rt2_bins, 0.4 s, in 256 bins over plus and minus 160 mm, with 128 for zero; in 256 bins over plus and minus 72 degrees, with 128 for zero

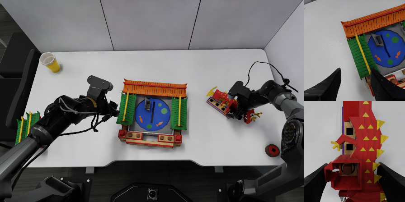R 336 -342 66, 15 21 -97, 76 -65 -2, 78. L 292 167 201, 45 -22 -86, -41 -91 2, 48. Camera 2 -5 852, 42 2 -91, 1 -100 -2

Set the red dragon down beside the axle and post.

0 127 127 126 128 129 128 159 129 128 128 128 128 129 129
